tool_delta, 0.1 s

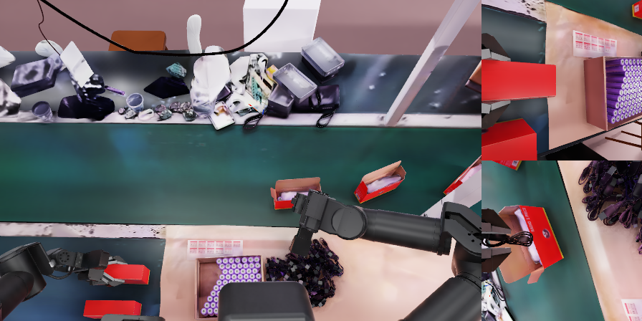R 173 1119 415, -3 89 46, -95 -17 26, 17. L -381 1210 223, 60 80 -2, -4 0 -100, 44. Camera 1304, -1 90 45, 100 1 0

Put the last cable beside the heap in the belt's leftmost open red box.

R495530517497484477495 L478513503500499499496
